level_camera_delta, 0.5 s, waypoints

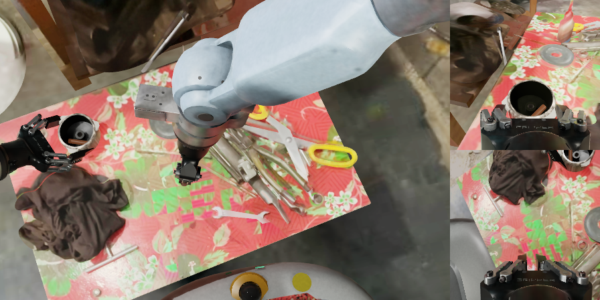R -68 925 197, -17 96 -21, 12 23 97, 15. L -283 1049 313, 62 64 45, 59 0 -81, 76. Camera 1073, 0 97 26, 100 0 0

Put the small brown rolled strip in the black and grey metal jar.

R500500500500500500499 L499508499500500500459
